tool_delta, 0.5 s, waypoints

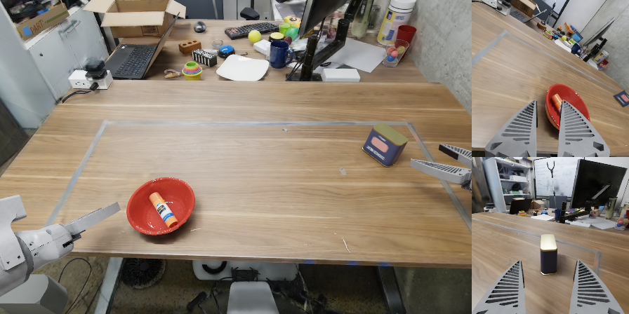R 485 530 493, -44 37 82, 88 0 48, 99. L -290 531 336, 38 51 77, 84 -53 -7, 45. Camera 632, -1 73 68, 100 1 0

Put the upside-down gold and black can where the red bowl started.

done
